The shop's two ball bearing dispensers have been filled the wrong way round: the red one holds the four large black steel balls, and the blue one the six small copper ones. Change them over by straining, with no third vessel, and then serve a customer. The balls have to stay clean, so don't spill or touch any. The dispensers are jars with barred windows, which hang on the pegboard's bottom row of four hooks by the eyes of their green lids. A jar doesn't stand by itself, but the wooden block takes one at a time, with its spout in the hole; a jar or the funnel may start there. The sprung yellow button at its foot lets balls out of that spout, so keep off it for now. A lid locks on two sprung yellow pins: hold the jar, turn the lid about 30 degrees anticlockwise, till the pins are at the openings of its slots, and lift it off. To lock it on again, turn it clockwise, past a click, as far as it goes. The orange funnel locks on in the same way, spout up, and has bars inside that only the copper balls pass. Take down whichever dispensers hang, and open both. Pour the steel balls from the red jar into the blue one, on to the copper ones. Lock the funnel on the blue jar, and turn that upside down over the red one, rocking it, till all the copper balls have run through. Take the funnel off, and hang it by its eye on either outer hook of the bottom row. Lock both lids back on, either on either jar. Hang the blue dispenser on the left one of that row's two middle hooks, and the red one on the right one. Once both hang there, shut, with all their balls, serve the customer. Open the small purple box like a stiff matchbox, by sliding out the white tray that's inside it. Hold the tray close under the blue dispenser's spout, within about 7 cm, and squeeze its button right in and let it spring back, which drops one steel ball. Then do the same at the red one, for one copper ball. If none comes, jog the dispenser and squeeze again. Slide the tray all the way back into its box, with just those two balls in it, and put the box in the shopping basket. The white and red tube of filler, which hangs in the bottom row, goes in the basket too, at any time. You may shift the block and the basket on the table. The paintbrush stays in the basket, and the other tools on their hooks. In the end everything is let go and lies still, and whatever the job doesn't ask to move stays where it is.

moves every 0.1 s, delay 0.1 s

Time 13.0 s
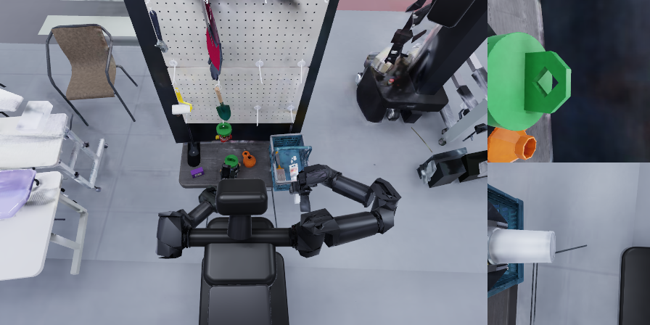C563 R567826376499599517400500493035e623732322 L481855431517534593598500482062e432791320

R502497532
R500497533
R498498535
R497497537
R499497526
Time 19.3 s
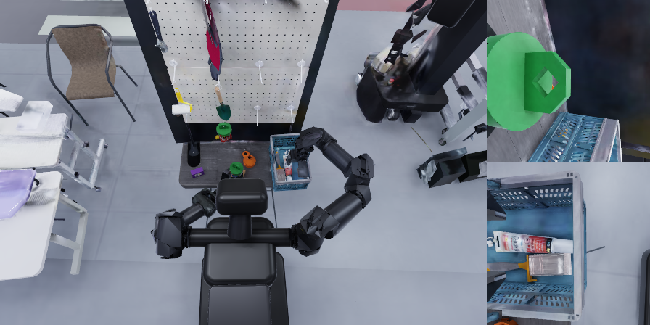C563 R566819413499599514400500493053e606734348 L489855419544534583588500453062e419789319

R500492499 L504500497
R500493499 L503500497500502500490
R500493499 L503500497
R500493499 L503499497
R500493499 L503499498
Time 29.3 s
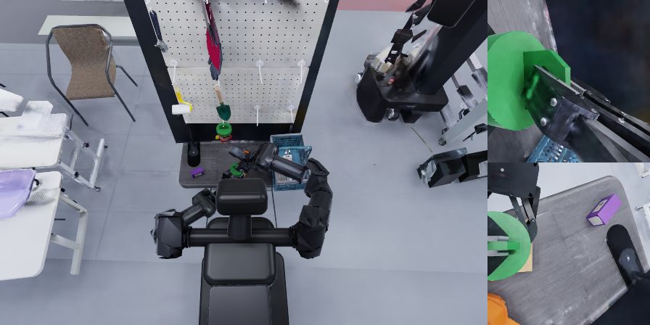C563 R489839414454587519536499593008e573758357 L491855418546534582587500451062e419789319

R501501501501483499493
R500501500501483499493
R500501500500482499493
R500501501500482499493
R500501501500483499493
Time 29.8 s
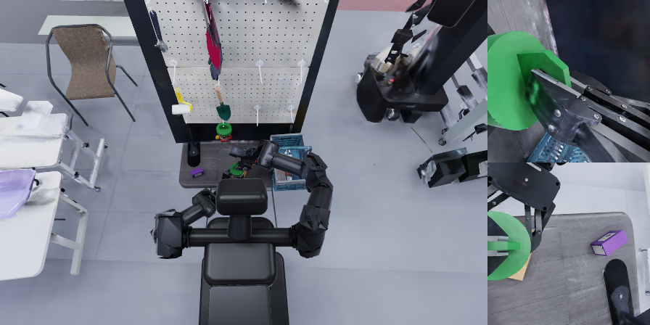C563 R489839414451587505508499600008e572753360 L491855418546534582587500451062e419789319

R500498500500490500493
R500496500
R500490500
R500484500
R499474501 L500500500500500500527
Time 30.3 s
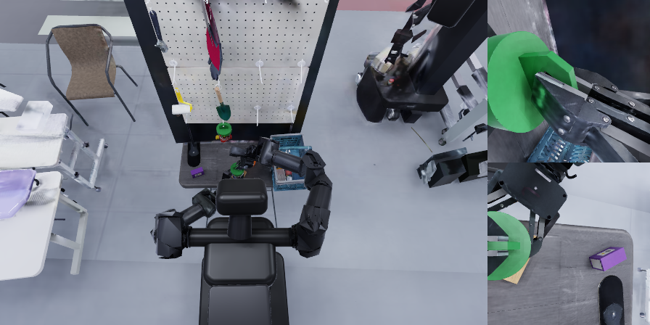C563 R489836414451587499496500600008e572750361 L491855418546534582587500451062e419789319

R499468501 L500500500500500500527
R505476498501503500493 L500500500500500500523
R513489494501507500493 L498500500500500500507
R523496486500511500493 L496498496
R528497480500514500493 L493495493
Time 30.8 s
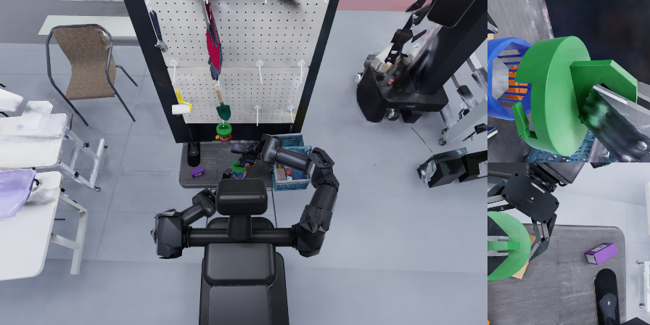C563 R494827412451587504506499600008e580747360 L491853417546534582587500451088e417789318

R522497483500511501493 L493498493
R522498484499513501493 L492494489
R527500484500518500493 L489490483
R525506487500519500493 L485486478
R518512492499518501493 L485482475
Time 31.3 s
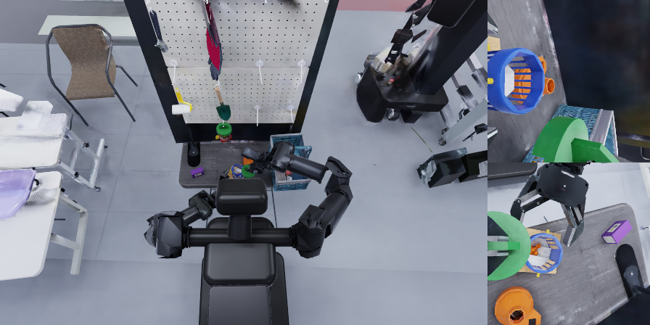C563 R506827405454587517532498595008e593751351 L487850411546534582587500451088e410787315

R514515495499519501493 L483479477499501500519
R515516496499520501493 L482477479498502501519
R514516496499519501493 L480474484498503502514
R515516497499519501493 L479473487498504502500
R513517499499519501493 L477472490497504503500
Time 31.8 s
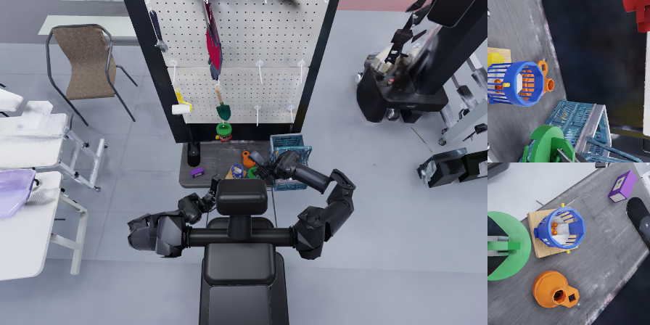C563 R514834404462587532563499578008e596760343 L478839400548537579585500448107e393778309

R513519500499520501493 L477473491496505503500
R505512499499512501493 L487481497499503502500e483483496
R499518505499511501493 L485481499499503502500e484483496
R497524515500516500493 L480479493496505503500
R497520507499511501493 L482483499498503503500
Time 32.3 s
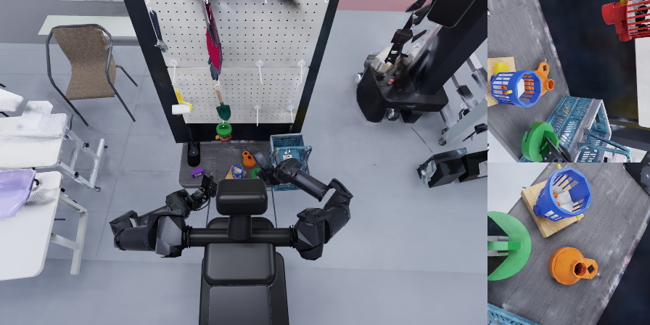C563 R518843408474587543585499553008e593768337 L468827396553546572580500441107e380765307

R494520508499510501493 L487483498499503502500
R495523515500513500493 L483482495497503502500
R492523511499511501493 L482481499498503503500
R496521506499507501493 L488485499499503502500
R499518504500504500493 L489488499
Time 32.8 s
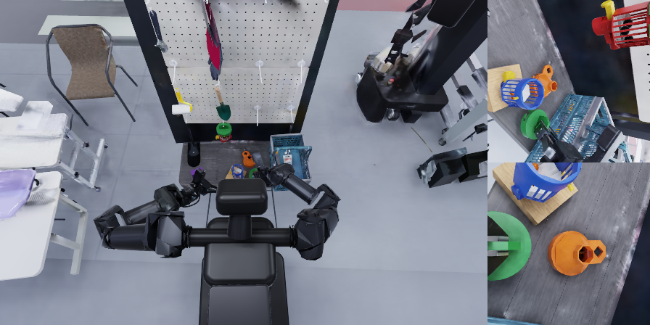C563 R516854413481587546592500538008e584775337 L461819393556550566577500436107e373754306

R499516501 L490491500499501502500
R498513500500501500493 L493493500
R499511501 L494493501500501501500
R499509500500501500493 L494494500
R499508500 L494494501500501501500
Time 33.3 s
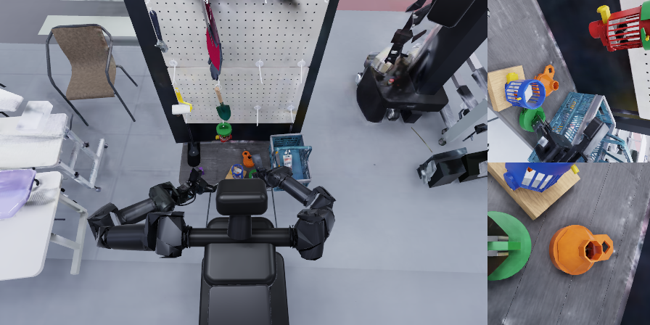C563 R516860414482587546593500536008e580777336 L458816392556552565576500435107e370748306

R498508500500501500493 L495495501
R499508501 L494495501
R499507500 L495496501499500501500
R499504500 L496497501
L498498502
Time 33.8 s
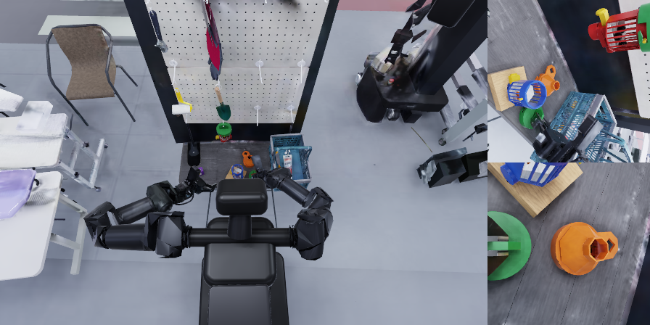C563 R516863414483587547594500535008e578778336 L457814392556553563575499434107e369746306

L498499502
L498499502
L498499502
L498499502
L498499502
L498500501
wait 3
R500500500500501500533
R500500500500501500533
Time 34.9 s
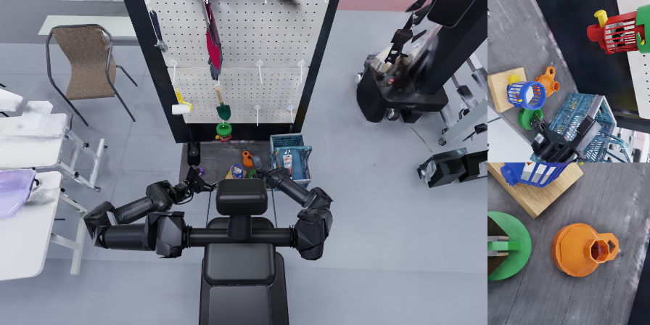C563 R515863414483587547594500535012e578778336 L457814392556553563575500434107e369745306

R500500499500500500525
R501500500500500500507
hold
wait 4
R502492496
R503485492
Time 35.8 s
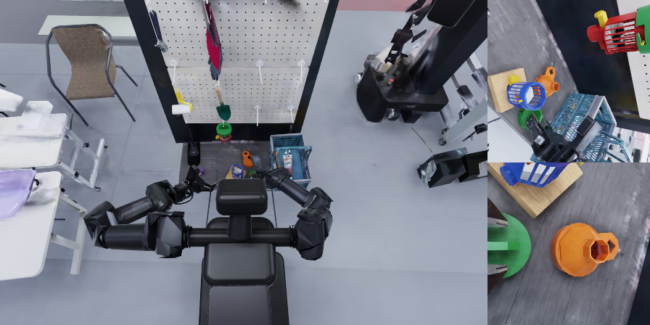C563 R515862414483587547594500535040e578778336 L456814392556553563575500434107e369745306

R501472489501501501540
R498463488503502501540
R487458497507503502540
R477459504510504502536
R470458509512504503525
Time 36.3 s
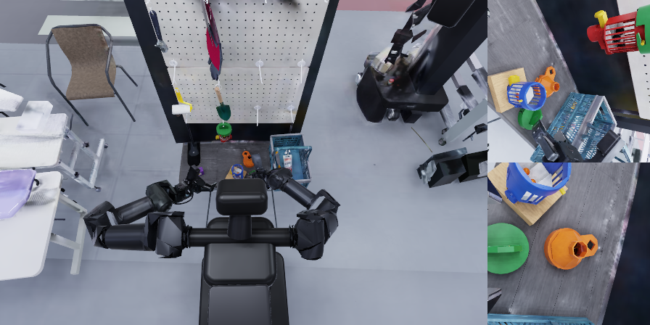C563 R513844412485582556596498529095e583778332 L456814392556553563575500434107e369745306

R467458511513504504512
R467458512513505503500
R467458512513505503500
R466457512513505504500
R467458511513505503500
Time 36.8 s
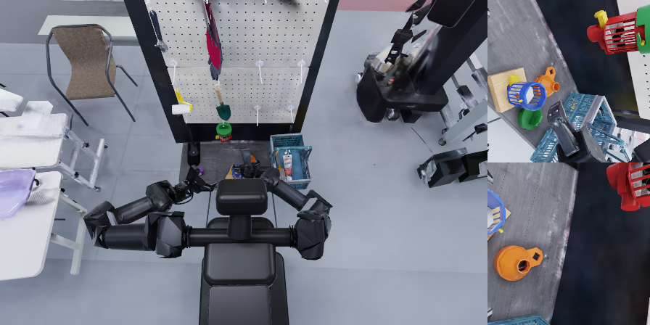C563 R499825418487567574598496520107e575782332 L456814392556553563575500434107e369745306

R466458511513504503500
R466458512513504503500
R467457513513505503500
R467458512513505503500e473493517
R467458512513505503500e473490519
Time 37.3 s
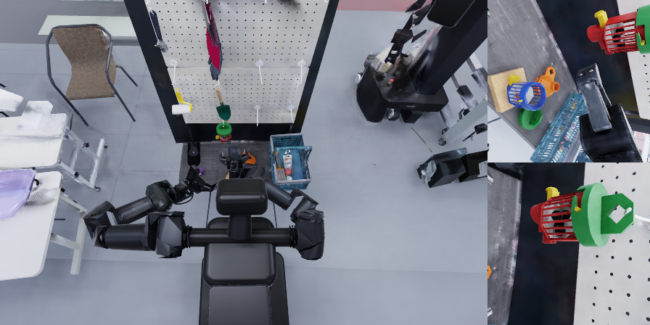C563 R482801425494545589600499508107e561783336 L456814392556553563575500434107e369745306

R467457514513504502500
R479474507507502501500
R492492502
hold
hold
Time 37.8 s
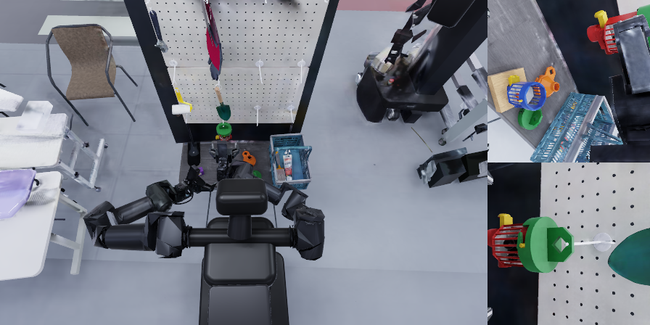C563 R474790428497534594600500504107e553780340 L456814392556553563575500434107e369745306

hold
hold
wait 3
R500502506
R500505512
R501508522500499500500
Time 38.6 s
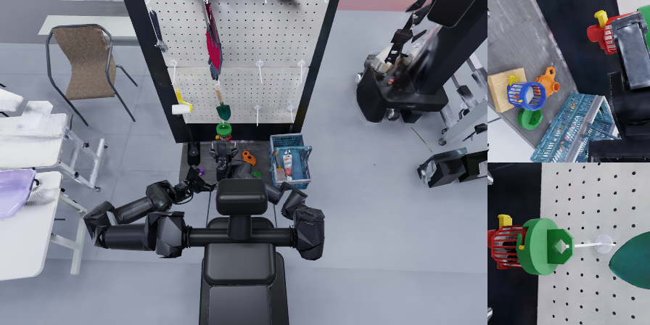C563 R473791429496534594600500504107e552779341 L456814392556553563575500434107e369745306

R501509527e500488514
R503507524501500500500e500487515
R501504519
R501506516
R499504514
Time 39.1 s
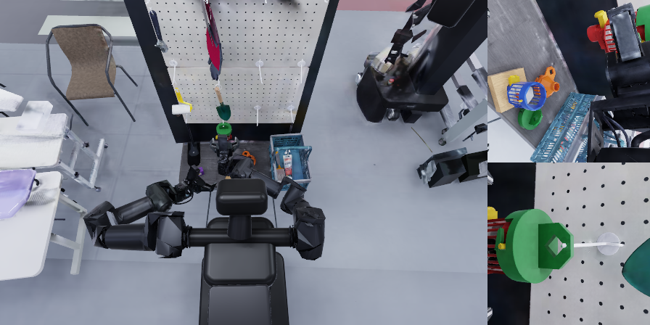C563 R473795440495534594600499506107e551775346 L456814392556553563575500434107e369745306

R500502511e499491509
R501501509e501490510
R501501509
R501502508
R500502507
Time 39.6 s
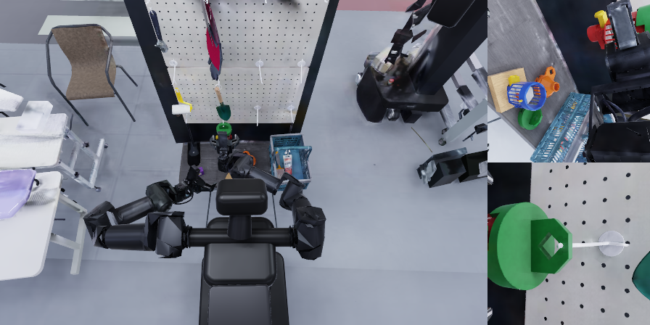C563 R473797445495534594600499506107e549772349 L456814392556553563575500434107e369745306

R500502507
R500501505e501492507
R500499502500500500460e503493507
R501498502501499499460
R501500501500500500460
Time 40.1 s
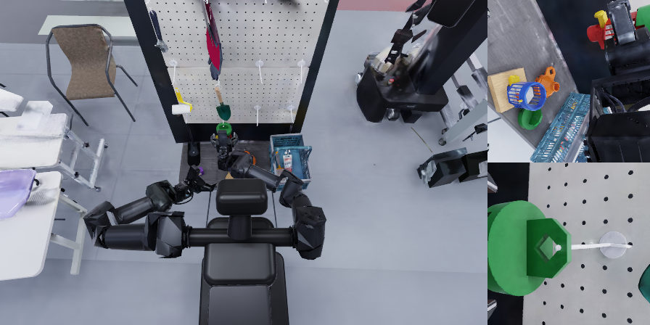C563 R473798447495534594600499506078e549770351 L456814392556553563575500434107e369745306

R501500500500500500460
R500500500500500500460
R500500500500500500460
R500500500500500500460
R500500500500500500460
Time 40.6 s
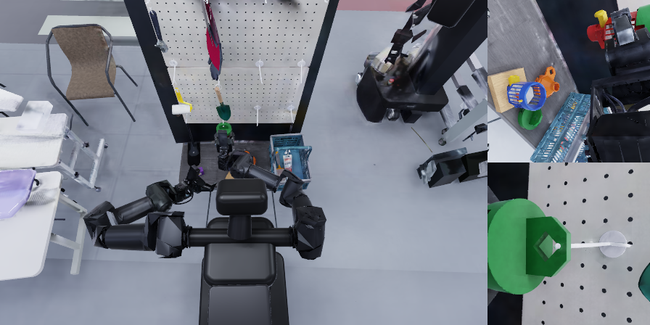C563 R473798447495534594600499506062e549770351 L456814392556553563575500434107e369745306

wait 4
R500498499
R500495499
R500492495
R499489491
R499492479
R500496469e517503497
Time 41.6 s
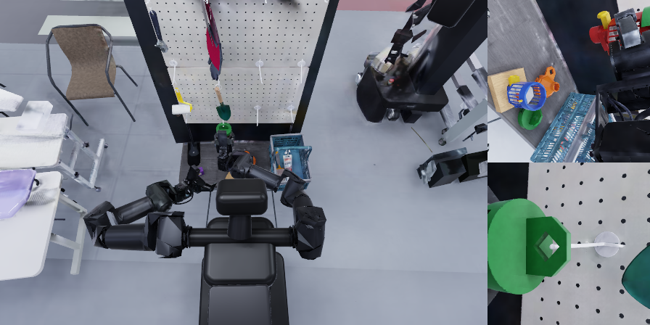C563 R473794443496533594600499505062e552770351 L456814392556553563575500434107e369745306

R503504464500495499490e526504495
R506505466502491497490
R507504480501494498490
R509509483501491496490
R514511481502486494490
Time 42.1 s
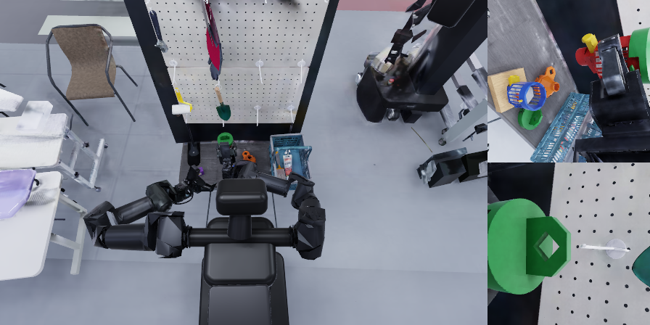C563 R475797429485533593598495517062e565771348 L456814392556553563575500434107e369745306

R521516478502485492490 L504494501499501501460
R521514479503484492490 L508488503498502502460
R519512480503485493490 L516476507498504504460
R519511482502487494490 L521470509497506505472
R513507487502490496490 L519471509499505503484
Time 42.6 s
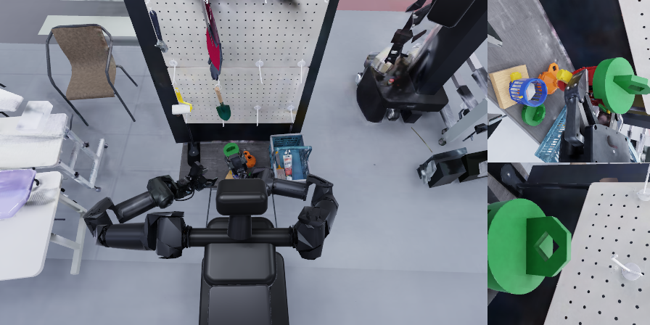C563 R484805419466532588589482541062e582768345 L460810393555560558573500431062e370745309

R513506488502491496490 L518472509498504503493
R513507486502489495490 L521472507496505504500
R513507487502490495490 L521468510499505504500
R507502494501495498490 L519470509498505504500
R501497498 L519470509497506504500
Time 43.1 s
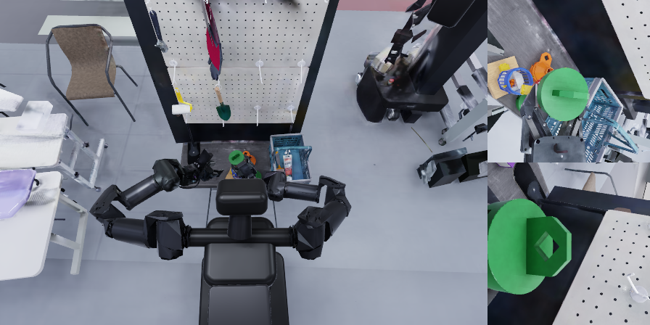C563 R491810413454534582579473555062e593764342 L469797396555568549566500425051e375748320

R499495500 L517471511498505504500
R499496501 L511482508499502502500
R499497501 L509486506499502502500
R499497501 L508487503498502503500
R499497501 L510486504499502502500
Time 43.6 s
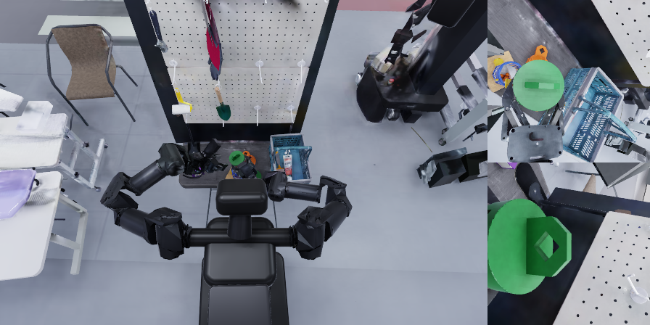C563 R491810412454534582579473556062e594763342 L475786399553574542561500421051e382749334

R499497501 L508490504
R500497501 L506492503499502501500
R500498501 L505493501
L506493501499502501500
L506494501
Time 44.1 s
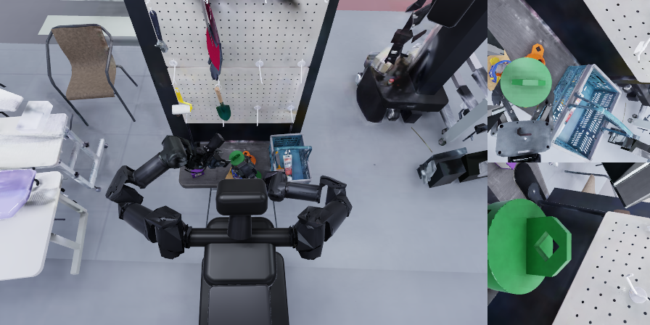C563 R491810412453534582579474556062e594763342 L478782401553576539559500420051e386748340

L506493502499501501500
L504495501
L503497501
Le498494501
L502500499e498494501
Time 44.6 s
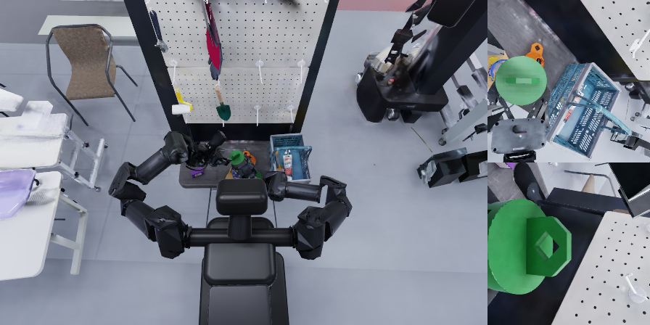C563 R491809413453533582579474556062e594763342 L480780401552576538559500419051e388747343

hold
hold
hold
hold
L503504501500501500484
L506508504500501500484
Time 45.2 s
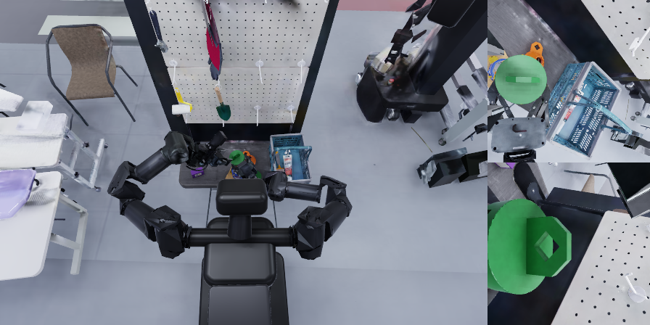C563 R491809413453533582579474556062e594763342 L480781402552577538559500419048e388746343

L512515507500500500489
L515518508
L512516506
L509513505
L508512505
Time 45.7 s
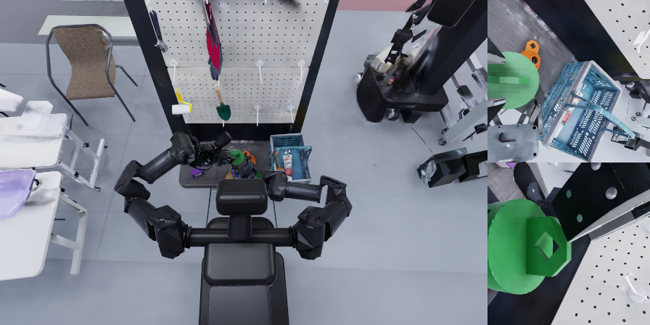C563 R491809413453533582579474556062e594763342 L485787406552576538559501419035e392749346

L508511503e506501504
L507508503e504499504
L505506503
L505506503
L505506503
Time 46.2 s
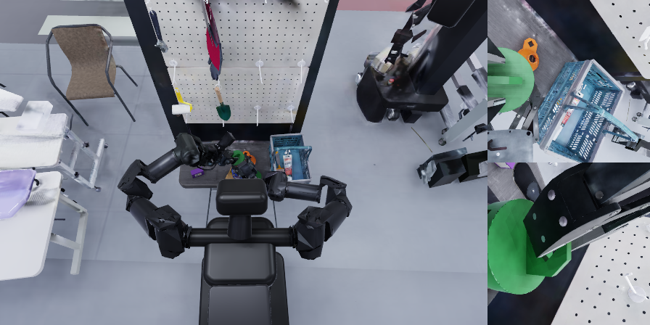C563 R491809413453533582579474556062e594763342 L488791408552576538558501419035e394750347

L505506502
L504506501
L502504500500501501466
L502502500500501501466
L501500500500500500478
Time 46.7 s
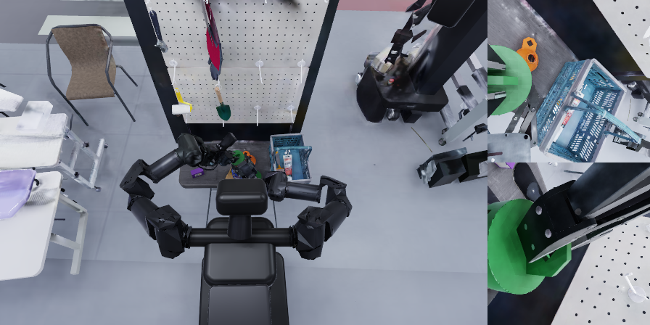C563 R491809413453533582579474556062e594763342 L489793408552577538558501418008e395751348

L501500500500500500493
L501500500500500500493
L501500500500500500493
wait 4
L500500500499497499493
L500500500499494499493
L500500500498490498493
L500500501497486497493
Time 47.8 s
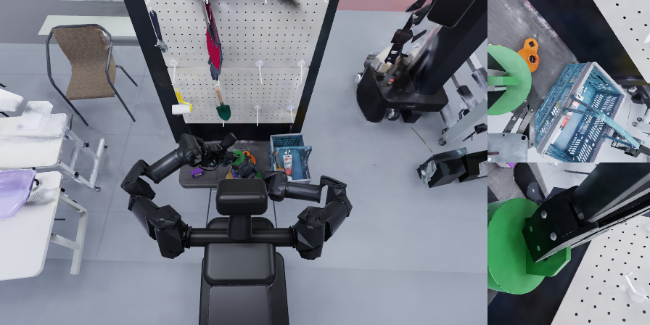C563 R491809413453533582579474556062e594763342 L489793408550577540563499422008e396752348

L500500501496484497493
L500500501496483497493
L500500501497483497493
L500501500497483497493
L501501500496484497493
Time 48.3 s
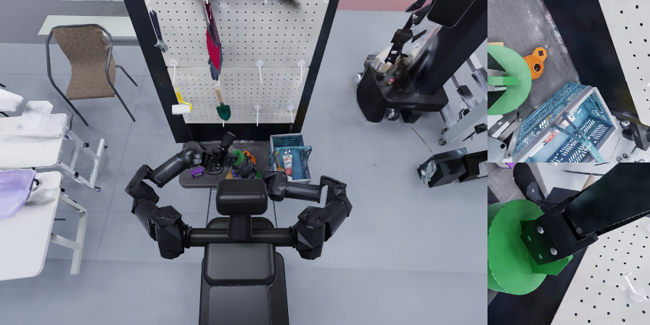C563 R491809413453533582579474556062e594763342 L489793408539577550585491448008e399759345

L501500500496484497493
L500498500498490498493
L499496499
L497490499
L496485498
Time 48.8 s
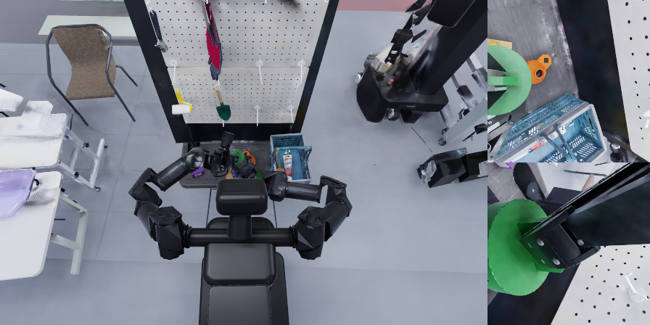C563 R491809413453533582579474556062e594763342 L489792408534579552591487461008e400761344

L495475498
L493469497
L486480496
L480495493501500501493
L473503487499500502493
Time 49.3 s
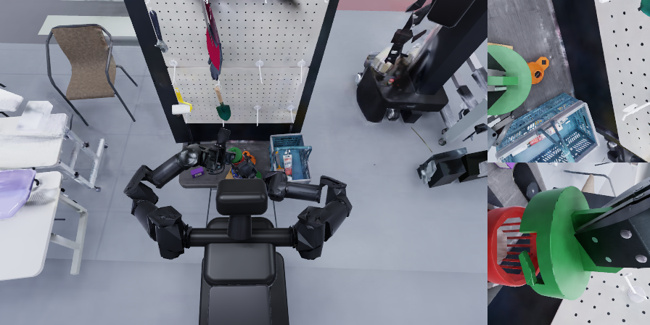C563 R491809413453533582579474556062e594763342 L485783405534578552591487461008e396758344

L469503485498500502493
L468503485499499502493
L468506486499499503493
L469508486498500503493
L471508488
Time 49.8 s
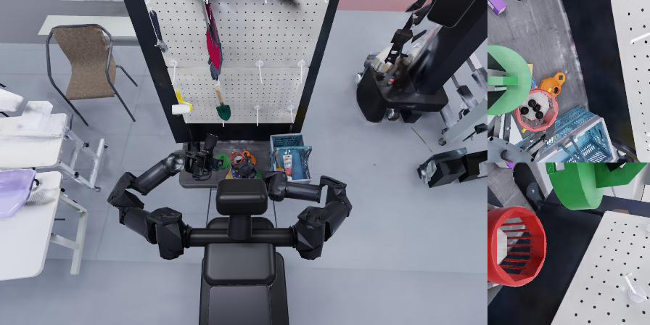C563 R491809413453533582579474556062e594763342 L468786397530581550592490462008e384754333

L476517496499499502493
L480527502498499503493
L483527503497499503493
L484528506497499503493
L486532508498499503493
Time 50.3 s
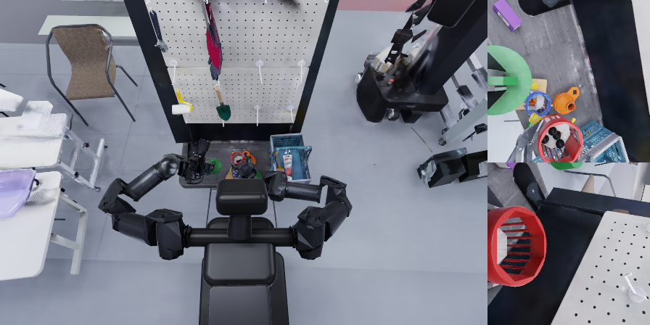C563 R491809413453533582579474556062e594763342 L458797398526584548592492463008e379752327

L487535509497499503493
L493522504
L492520505498499502493e505510498
L490528508499499502493e507512499
L489534509497499502493
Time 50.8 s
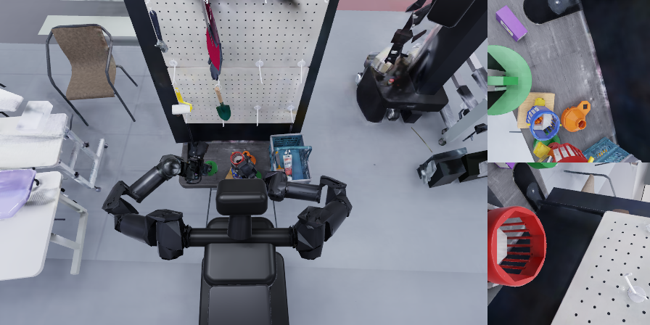C563 R491809413453533582579474556062e594763342 L454809401523586546593495464008e381756327

L492520505
L497520507499499502493
L498527514499499502493
L499531513
L501529517498499502493
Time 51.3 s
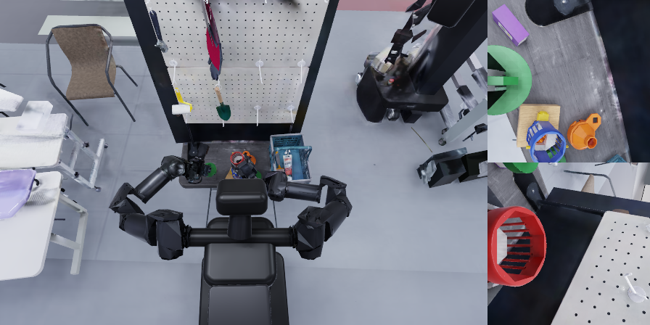C563 R491809413453533582579474556062e594763342 L451824407519588543594497465008e387761329

L507529519
L510528519499500501493
L503517511
L504516512
L507523519499500502493
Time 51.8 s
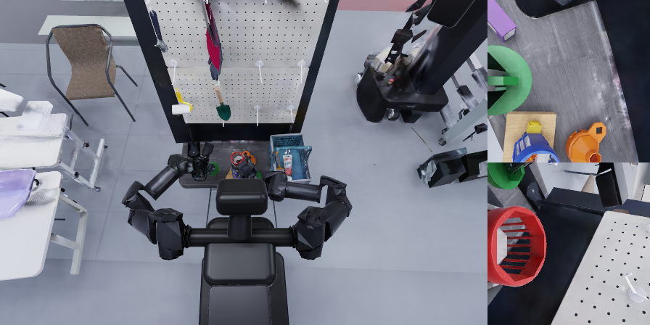C563 R491809413453533582579474556062e594763342 L454835415517589542594498465008e394765335

L511528519
L505516512
L502518512499499501493
L505524517
L508526516499499501493
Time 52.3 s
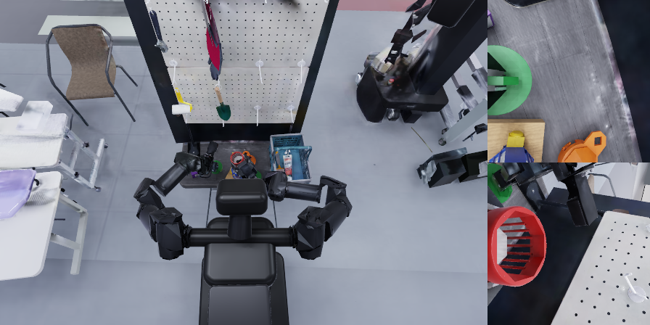C563 R491809413453533582579474556062e594763342 L458847423516590541594499465008e404768341

L502518511
L501515507
L499516505
L501516502
L500512502
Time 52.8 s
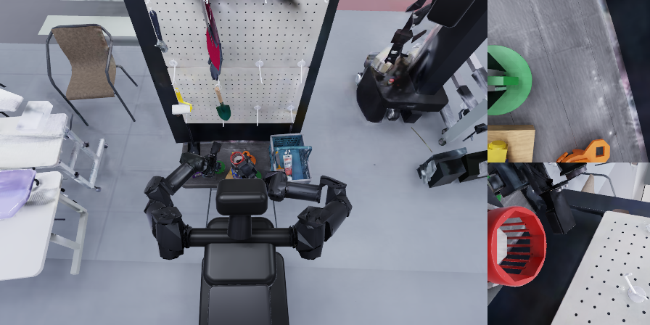C563 R491809413453533582579474556062e594763342 L460856427515591540594499466008e412770345

L500510502
L499508503
L499507502
L500506502
L500507502e509504500
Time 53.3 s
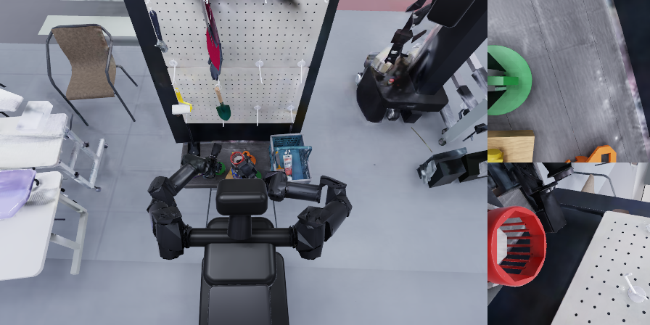C563 R491809413453533582579474556062e594763342 L460861428515591540594500466008e415771346

L500506502
L500504500
hold
hold
hold
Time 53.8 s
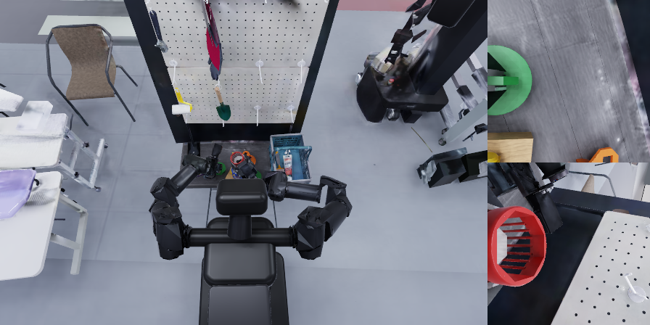C563 R491809413453533582579474556062e594763342 L461863428515591540594500466008e417772346

L499500500500500501533
L499500500500500501533
L500500500500500500526
L500500500500500500508
hold
hold
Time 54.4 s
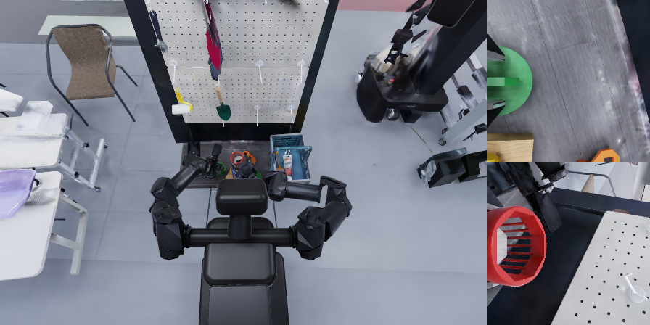C563 R491809413453533582579474556062e594763342 L461863428514591540594500466040e416772345

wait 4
L498492497
L497484493
L496477486502500499540
L499474479503501498540
L500481481502501498538
